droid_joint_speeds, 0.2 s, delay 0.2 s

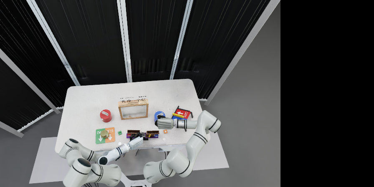R joints 52 -61 -21 -76 -126 87 -45, 350 -203 164, 54 13 -83, -21 98 1, 21, tips -15 98 108, -32 118 133, -29 87 77, -41 86 60, -60 81 54. L joints -40 -106 -2 -106 76 50 141, 281 -25 85, 72 6 -70, -2 -99 -12, 7, tips 14 97 104, 40 106 133, 36 84 80, 49 85 63, 64 81 53. Camera -121 -46 1233, 55 -2 -83, -6 -100 -1

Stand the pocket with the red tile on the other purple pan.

[0.00, 0.00, 0.00, 0.00, 0.00, 0.00, 0.00, 0.75, -0.002, -0.002, 0.005, 0.000, 0.000, 0.000, 0.000, 0.000, 0.000, 0.000, 0.000, 0.000, 0.000, 0.000, 0.000, 0.02, -0.06, 0.04, 0.14, 0.09, 0.01, -0.10, 1.00, 0.000, 0.000, 0.000, 0.000, 0.000, 0.000, 0.000, 0.000, 0.000, 0.000, 0.000, 0.000, 0.000, 0.000, 0.000]
